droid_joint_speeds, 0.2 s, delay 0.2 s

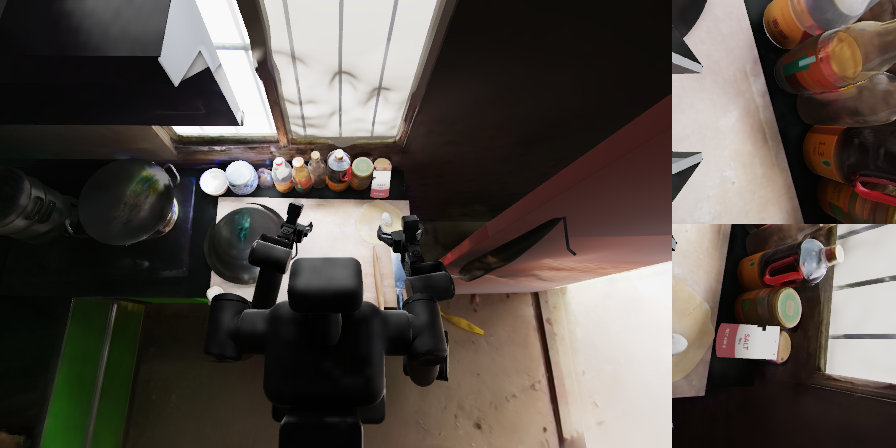R joints 23 -9 -10 -161 -21 82 -2, 359 -227 260, 80 12 -58, 14 -99 0, 107. L joints 8 4 -17 -131 -3 81 -3, 403 110 119, 61 -19 -77, -30 -95 -1, 59. Camera -3 -21 1403, 30 0 -95, 1 -100 0

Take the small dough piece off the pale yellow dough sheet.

[0.00, 0.00, 0.00, 0.00, 0.00, 0.00, 0.00, 0.00, -0.31, -0.05, -0.17, 0.41, 0.94, -0.05, 0.94, 0.44]
